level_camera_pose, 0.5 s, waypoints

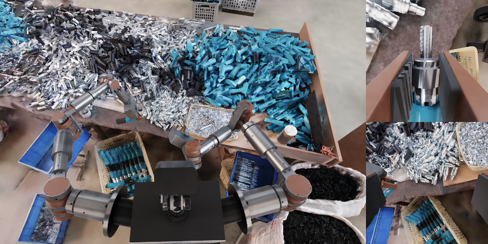R -16 955 505, -21 57 79, 80 56 -20, 72. L -279 1130 702, 30 94 -13, 20 -20 -96, 17. Camera 1222, 0 86 51, 100 0 0
R496739376479557579580556480072 L430782425530594487520480404017

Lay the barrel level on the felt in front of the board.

L420795430526596497491499400000
